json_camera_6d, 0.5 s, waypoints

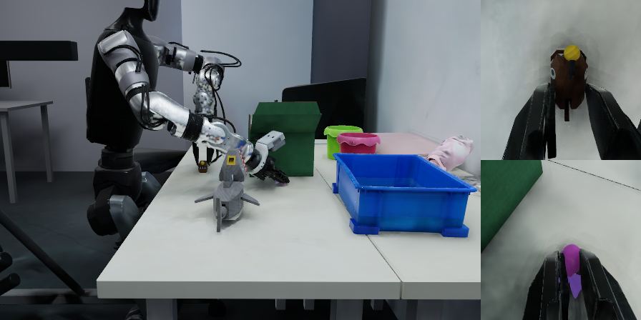R 106 48 1047, 72 46 52, 49 20 -85, 13. L -103 4 1185, 0 99 10, -100 0 -1, 26. Camera 272, 0 -98 -20
{"right": {"position": [0.106, 0.048, 1.047], "rotation": [0.490, -0.868, 0.083, 0.492, 0.197, -0.848], "gripper": 0.013}, "left": {"position": [-0.103, 0.004, 1.185], "rotation": [0.005, 0.100, -0.995, -1.000, 0.000, -0.005], "gripper": 0.026}}

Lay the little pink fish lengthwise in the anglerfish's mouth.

{"right": {"position": [0.093, 0.039, 1.039], "rotation": [0.497, -0.864, 0.082, 0.496, 0.205, -0.844], "gripper": 0.007}, "left": {"position": [-0.102, -0.001, 1.185], "rotation": [0.006, -0.036, -0.999, -1.000, 0.009, -0.007], "gripper": 0.021}}
